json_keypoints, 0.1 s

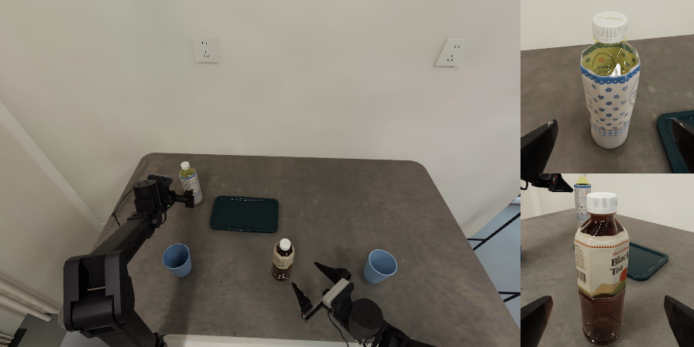R 212 -81 145, 75 64 -18, 65 -76 0, 87. L 488 346 163, 87 -14 -47, -16 -99 0, 88. Camera -57 40 840, 68 2 -73, 4 -100 0
{"right": {"points": [121.9, -157.7, 166.6, 177.1, -40.4, 144.9, 246.4, -122.0, 144.6]}, "left": {"points": [383.4, 362.7, 219.4, 479.3, 292.7, 162.7, 496.4, 399.3, 162.6]}}

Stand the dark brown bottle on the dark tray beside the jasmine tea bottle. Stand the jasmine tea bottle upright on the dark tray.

{"right": {"points": [123.8, -152.1, 166.6, 178.8, -34.1, 147.1, 248.9, -116.5, 146.5]}, "left": {"points": [392.2, 364.9, 218.5, 489.3, 295.6, 162.7, 504.9, 402.9, 162.1]}}
